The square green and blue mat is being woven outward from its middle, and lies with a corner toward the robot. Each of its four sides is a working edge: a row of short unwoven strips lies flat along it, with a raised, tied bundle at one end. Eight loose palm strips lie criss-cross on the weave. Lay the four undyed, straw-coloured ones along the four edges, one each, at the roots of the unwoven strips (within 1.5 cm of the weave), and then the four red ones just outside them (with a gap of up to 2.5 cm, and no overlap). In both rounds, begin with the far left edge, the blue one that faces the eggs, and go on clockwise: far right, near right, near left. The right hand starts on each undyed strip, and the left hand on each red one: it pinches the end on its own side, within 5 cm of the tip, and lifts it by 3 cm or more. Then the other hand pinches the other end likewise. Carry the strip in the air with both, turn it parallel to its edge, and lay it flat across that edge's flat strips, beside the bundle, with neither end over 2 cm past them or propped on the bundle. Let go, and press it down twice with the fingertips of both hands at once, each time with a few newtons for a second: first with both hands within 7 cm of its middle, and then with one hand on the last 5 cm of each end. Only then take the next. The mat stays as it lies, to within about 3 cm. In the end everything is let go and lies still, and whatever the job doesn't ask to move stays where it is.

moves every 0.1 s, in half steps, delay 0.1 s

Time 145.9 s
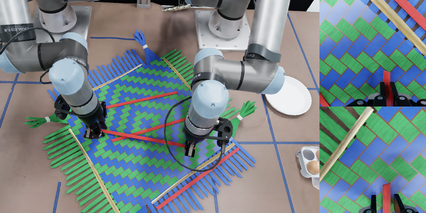C559 R462698338515599497521500598027 L535691324500600500479500402008

L499486498
L500492500
hold
hold
hold
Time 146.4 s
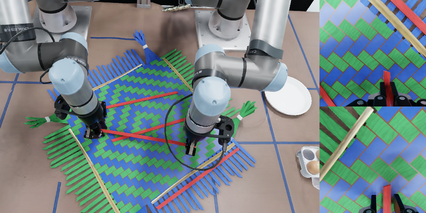C559 R462698338515599497521500598027 L535688324500600500479500402008

hold
hold
R498500501500502500473
R498500501500502500473
R498500501500502500473
hold
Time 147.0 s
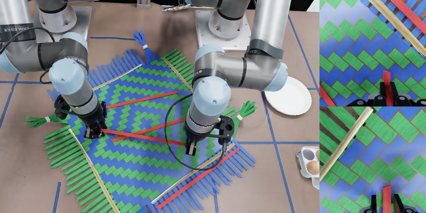C559 R462698338515599497522500598019 L535688324500600500479500402008

R498494501502500504488
R497488499501500506491
R496474500503500512491
R496462500503500516491
R496452500505500520491
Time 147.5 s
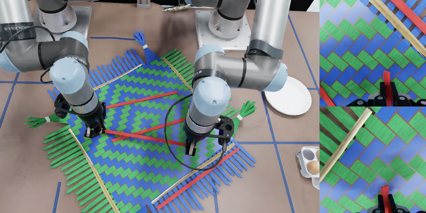C559 R462696338512599498522500598009 L535688324499600500479500402008

R496446500506500522491
R497452499505500520491
R498458501503498516491
R500470500503498512491
R500480500502498508491
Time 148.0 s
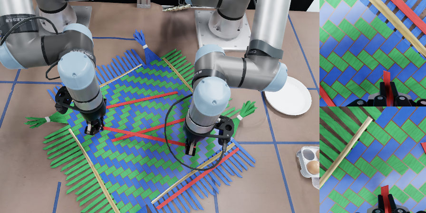C559 R461689338503600500522500597009 L535688324499600500479500402008

R500490500
R500494500
hold
hold
R493498499500504500491 L493500490502502499493
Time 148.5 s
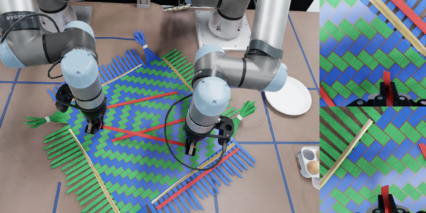C559 R461688339500600500522500598009 L535689324499600500479500402008

R488500499500506500491 L485500481502506499493
R472500497500516500491 L464500459501514497493
R459500497500524500491 L444498440499522498493
R443500495500534500491 L418498412500534500493
R431500494500542500491 L395498392500542500493
R424500493500548500491 L378498378500548500493
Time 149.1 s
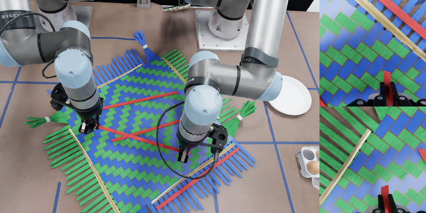C559 R457688338500600500531500595009 L529689317500600500470500404008

R419500491500550500491 L365498368500552500493
R421500490500552500491 L355498366500554500493
R422500487500554500491 L349498367500554500493
R425502486500554500491 L345502369500554500493
R429504484500554500491 L342504372500554500493
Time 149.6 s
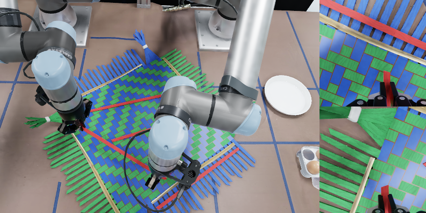C559 R445688337500600500555500584009 L509689297500600501446501416008

R434514480500554500491 L342510376500554500493
R437520478500552500491 L342516381500552500493
R446534478500546500491 L359526398496548502493
R454546481500540500491 L374536412492542502493
R466550487500530500491 L405540438492530502493
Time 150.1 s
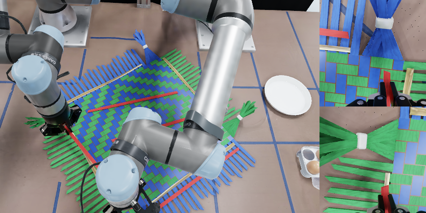C559 R435689334500600500575500566009 L486691278500600500425500433008

R476550491500522500491 L434540457493522503493
R487538495500512500491 L461530476495512502493
R492526497502508499491 L478520486496508502493
R497516497 L489510494
R497510499 L492504497
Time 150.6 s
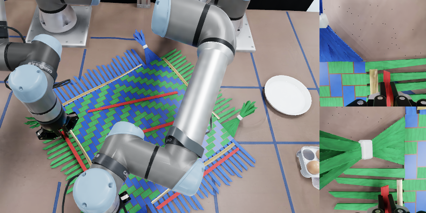C559 R432695332500600500582500557009 L476696272499600497418497442008

R499506498 L495500498
hold
hold
hold
hold
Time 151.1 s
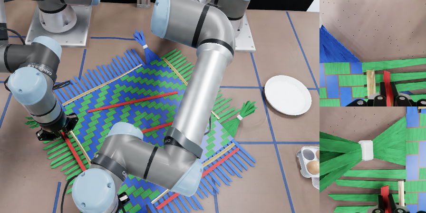C559 R431697332500600500583499556009 L475696272499600496418497443008

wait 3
R501500502
L500502500
R501502502498498501514 L500502500500498500514
R501502502498498501508 L500502500500498500508
R501502502498498501508 L500502500500498500508
R501502502500500500508 L500502500500500500508
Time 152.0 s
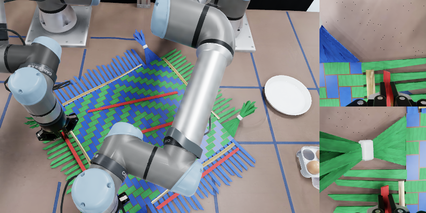C559 R431697332500600500583500556014 L475696271499600496418497443012

R500496500500500500500 L499496498
R501488497498500501500 L501490497
R500480496496500500500 L500480496498500501500
R500470491494500501500 L499472494
R511472480496500500483 L489474509498500501485
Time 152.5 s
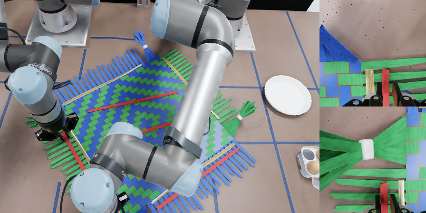C559 R431696332500600499582500557017 L475696271499600496418497443016

R520476467497500499483 L479472525498500501485
R542486439500500500483 L459480559502500499485
R560496415 L442492586504500498490
R570508404 L432504601505500498500
R577518399504500500500 L428512608507500497500
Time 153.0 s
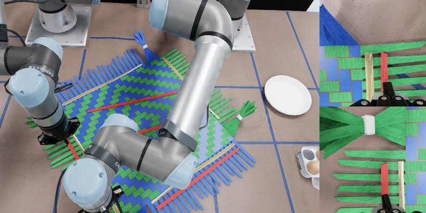C559 R436693325500600498582501557000 L471694277499600497418497443001

R563524416 L440516589505500498500
R550526435 L455520569
R532522459 L472514544
R520514476 L483508525
R509508487 L492502512
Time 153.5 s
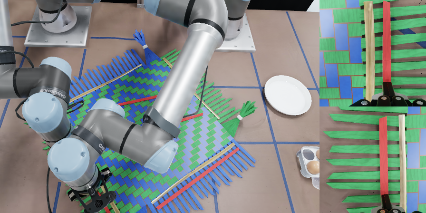C559 R444696314500600499582500557000 L462697290500600500418500443001

R506504493 L496498506
R503502497 L498496501
L500496500
L501496497
L503498497
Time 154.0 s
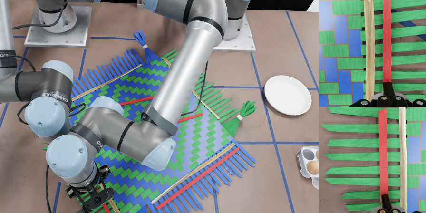C559 R445697312500600500582500557000 L461697291500600500418500443001

L503498497
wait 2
R498504501 L501504497
R498508501 L501510497502498499500
R498508501 L502510499
R498506501 L500512500
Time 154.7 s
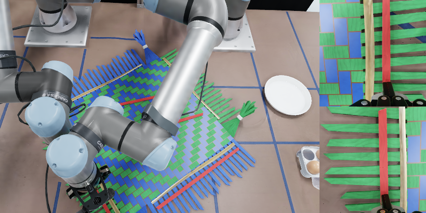C559 R445697312500600500582500557000 L462696290500600499418500443001

R498504501 L501510502
L501508502
L501508502
L501506502
L499506503
L499504503
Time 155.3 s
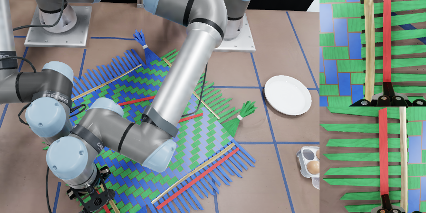C559 R445698312500600500582500557000 L462697290500600500419500442001

hold
hold
hold
hold
hold
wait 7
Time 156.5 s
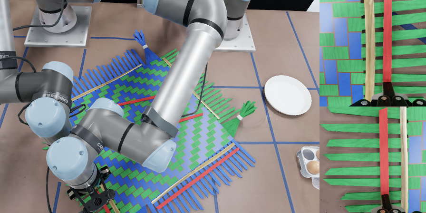C559 R445698312500600500582500557000 L462697290500600500419500442001

hold
hold
hold
hold
hold
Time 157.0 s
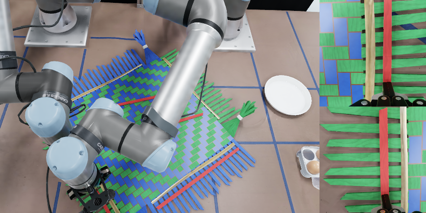C559 R445698312500600500582500557000 L462697290500600500419500442001

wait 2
R499496498 L500496500
R501490497 L499492498
R500484496498498501500 L499486498498500501500
R501478493 L498478496
R500470491496498500500 L498472495
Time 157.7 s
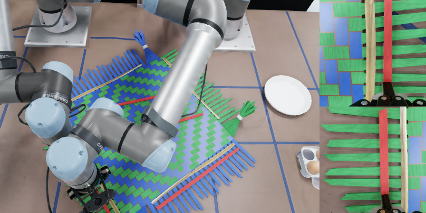C559 R445697312500600500582500557000 L462697291500600500419501442001

R502466490 L497466493495500502500
R491472509 L506466480
R480476524 L517470466
R459488559 L540482438
R441496587 L561488413495500502500
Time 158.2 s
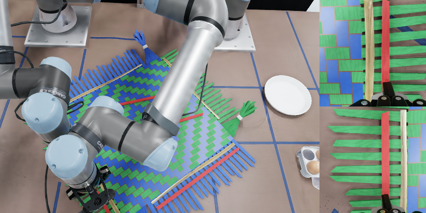C559 R444694313500600498582501557000 L462694289500600499419499442001

R432506601502500499500 L573504400
R426512608 L578510396
R441518591 L566516413
R454522572 L552520432496500502500
R471516546 L535514456
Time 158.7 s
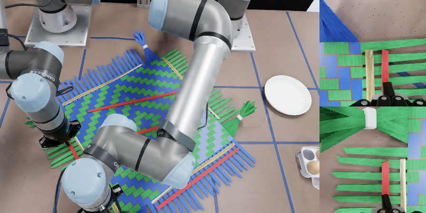C559 R434695327500600499582500557000 L472695276499600497419498442001

R484510527 L521508473
R491504513 L510502484
R496500506 L504498489
L501496493
L502496495
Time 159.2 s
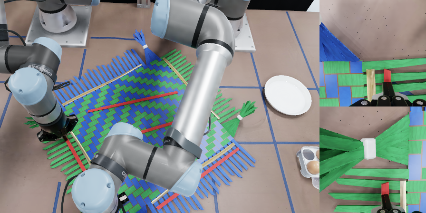C559 R431697332500600499582500557000 L475697272499600497419497442001

R503496497 L500496496
R503498497 L501496497
R503498497
R503498497
hold
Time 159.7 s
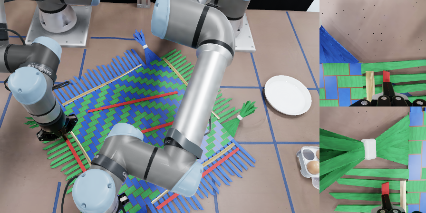C559 R431697332501600499582500557000 L475697271498600496419496442001

hold
hold
hold
hold
hold
hold
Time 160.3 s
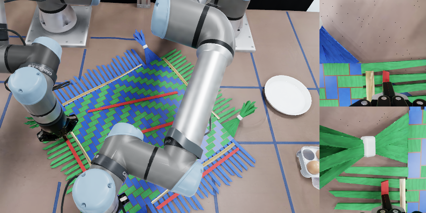C559 R432697331501600499582500557000 L475696271498600496419496442001

hold
R499506503503500501500 L501506502
R497510503 L501510502
R497508503 L501510502
R498506501 L500508500
L500506500
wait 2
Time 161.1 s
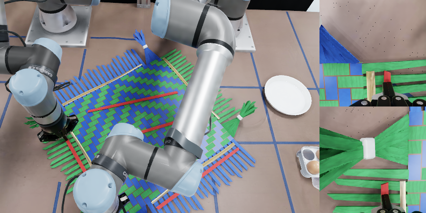C559 R431698332500600500582500557000 L476697271498600496419496442001

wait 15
R500496500 L500498500
R499490498498500501500 L499494498
R500484496 L499486498
R499478494496500500500 L498480496
R500472491494500501500 L498476495498500501500
R499468489493500499500 L498476495
R507462490493496499527 L509470509498496501527
R515458493495490498527 L522462523498490501527
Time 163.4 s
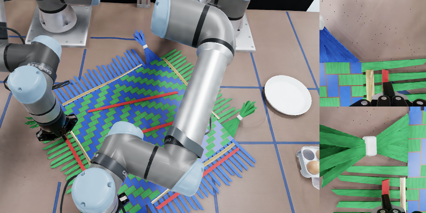C559 R431695331500600498582501557000 L475695271498600496419496442001

R531456497497476497527 L548458557498476501527
R547456501498462496526 L575460587500462500527
R562460500498450495512 L598466613501450502513
R571466501499442494500 L614472633503442501500
R575474501499438494500 L622478646503438501500
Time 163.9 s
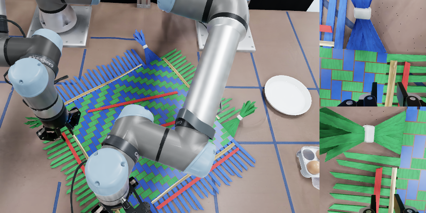C559 R436689331502600497573501568027 L483689280498600495428496431028

R578478502499436494500 L627484653503436501500
R580482501499434494500 L628488655503436501500
R580486503498434495500 L629492657503434501500
R582492502499434494500 L629496657503434501500
R582494502498434492500 L629500657503434501500
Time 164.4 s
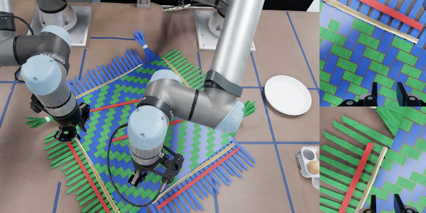C559 R448686331506600498547499588027 L502686302499600496454496411027

R582498502498434492500 L631502656503434501500
R582500502498434492500 L631504656503434501500
R580504503499434494500 L628508655504434500500
R580506503499434494500 L628510655504434500500
R580512503499434494500 L625516654504434500500
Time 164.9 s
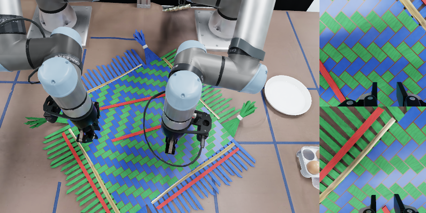C559 R460686331510599500514498599027 L521686326500600498487498401027

R580516503499434494500 L625520654503434501500
R578524502499438494500 L620526647503438501500
R573530502498440495500 L614534639503440501500
R558534502498452495500 L590538610503454501500
R545536502498464496500 L569540583502464499500
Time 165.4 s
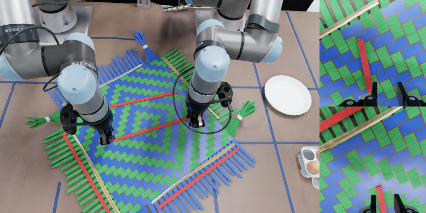C559 R472689332513599504481499598027 L540689348500600500520500402027

R529528500498478496500 L542532553500478500500
R517518499499488498500 L525522530500486500500
R511510499499494498500 L513512514500494500500
R505504498 L507506506
R504502498 L503504501
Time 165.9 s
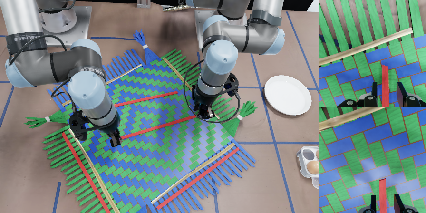C559 R476693332514599505469499595027 L547693356500600500532500405027

hold
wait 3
R500508500 L500510500
R502516499 L498518501
R500524500 L498524501
R501530502 L498530501
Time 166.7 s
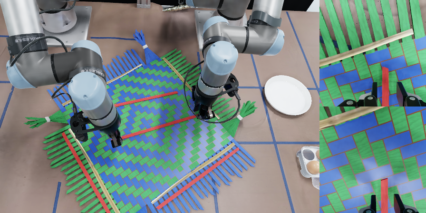C559 R476694332514599504469500595027 L547695356500600500532500405027

R499524503 L498522501
R499518503 L498516501
R499512503 L498508501
R499506503 L498504501
R499504503
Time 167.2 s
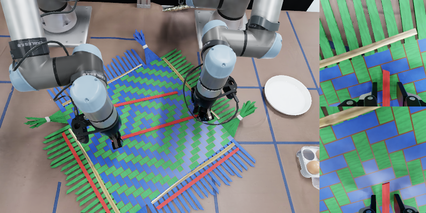C559 R477697331514599504469500595027 L547698356500600500532500405027

hold
hold
hold
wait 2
L503500501500500500473
L503500501500500500473
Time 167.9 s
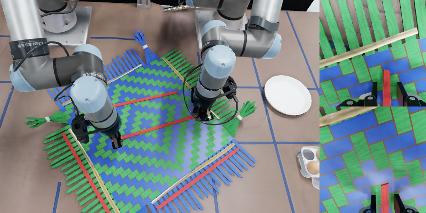C559 R477698332514599505469500595027 L547698356500600500532500405027

L503500501500500500473
hold
L502488499500500500486
L502476499500500500492
L500460500500500500492
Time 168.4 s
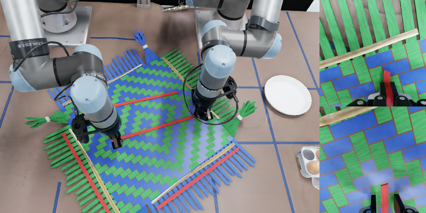C559 R477698332514599505469500595027 L547698357500600500532500405008

L499448498500500500492
L499446498
L499448498
L499462498
L499476498
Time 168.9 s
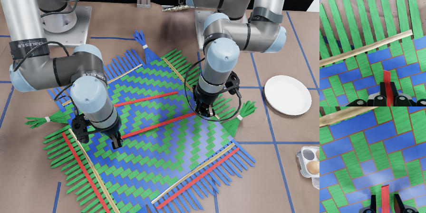C559 R476698332514599505469500595027 L547691357500600500532500405008

L499486498
L499492498
L499496498
hold
hold
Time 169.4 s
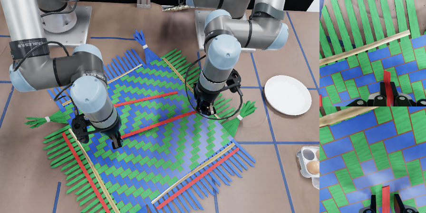C559 R476698332514599505469500595027 L547689357500600500532500405008

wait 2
R500500500500500500473
R500500500500500500473
R500500500500500500473
hold
R497494499499500503488
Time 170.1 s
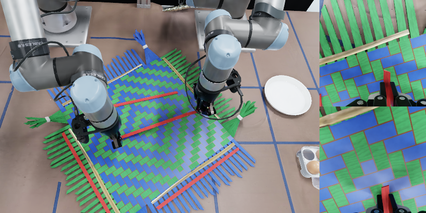C559 R476698332514599505469500595011 L547689357500600500532500405008

R497488499498500505491
R497474499496500511491
R496464500496500515491
R496454500495500518491
R496448500494500520491
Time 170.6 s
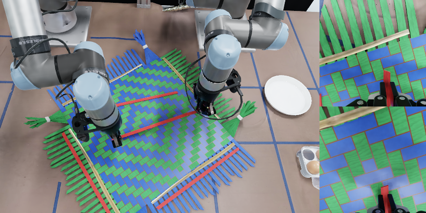C559 R476695332510599503468500595009 L547689357500600500532500405008

R497452499494500520491
R497458499495502518491
R498472501497502512491
R500482500499502507491
R500490500
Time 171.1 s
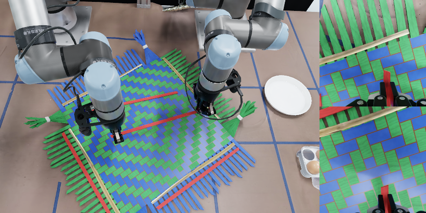C559 R476689332501600501469500595009 L547688356500600500532500405008

R500496500
hold
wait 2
R493498503498498501491 L493500508
R484500509 L485500516500498500492
R466500522500494500491 L465500534500494500492
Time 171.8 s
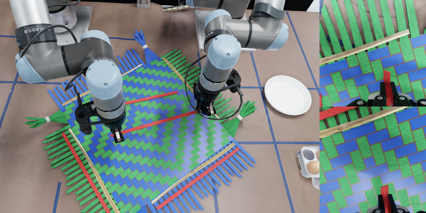C559 R476688332500600501469499595009 L547689357500600500532500405008

R450502534500492500491 L446498551500492500492
R428502550500490500491 L420498574498488501492
R410502563500486500491 L400498594498486501492
R397502573500484500491 L383498611498484501492
R388502582500482500491 L373498622500482500492
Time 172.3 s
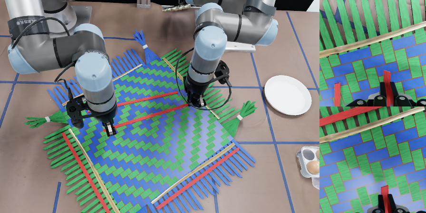C559 R468687337500600500465500594009 L538689365500600500537500407008

R383502586500482500491 L367498627500482500492
R381502590500482500491 L364498630500482500492
R381504590500482500491 L362498631500482500492
R381504592500482500491 L360498632500482500492
R381508592500482500491 L360502632500482500492
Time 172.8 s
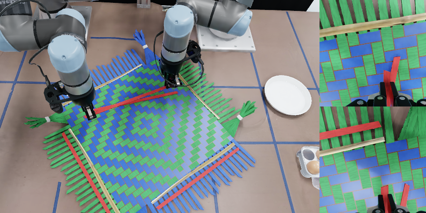C559 R450687350500600500456500590009 L517689384500600501545501411008

R383510591500482500491 L360506632499482498492
R385518590500482500491 L361512629499482498492
R388526587500482500491 L362520627499482498492
R402536578500484500491 L378528613500484500492
R414544568500486500491 L394536599500486500492
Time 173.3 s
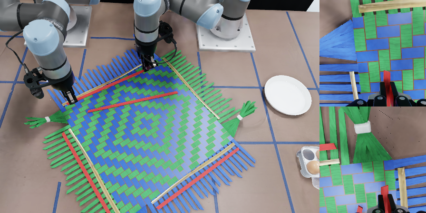C559 R433689363500600500448499585009 L496690404500600500553500415008

R437546551499490498491 L423538573500490500492
R457546535499492498491 L446538551500492500492
R474534521 L468528530
R485524511 L482520517
R492514506 L491510509
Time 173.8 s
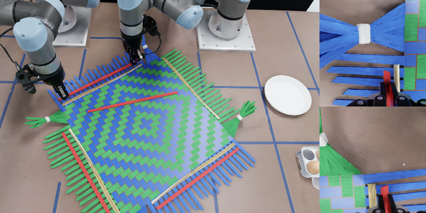C559 R424695371500600500444500583009 L485695414500600500558500418008

R495508502 L495506504
R496506502 L496502502
R498504501
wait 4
R498504501 L497500503
R498504501500500500514 L497502503500502500514
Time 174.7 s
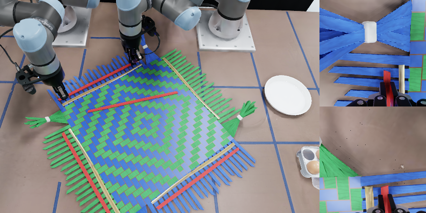C559 R423696371500600500443500582009 L485697415500600500558500419008

R498504501500500500508 L497502503500502500508
R498504501500500500508 L498502501500502500508
R498504501500500500508 L498500501500500500508
R499498498 L497494499499500503500
R498492496498500501500 L494488496
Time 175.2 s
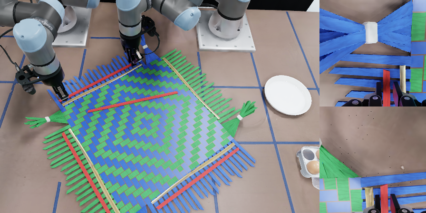C559 R423697371500600500443500582017 L484697415501600500558500418017

R498482492494500501500 L493478494495500504500
R499474487492500502500 L490470492494500507500
R513474500494500501483 L478472481495500504484
R529478515496500500483 L466476474497500503484
R562488544500500500483 L441486457498500501484
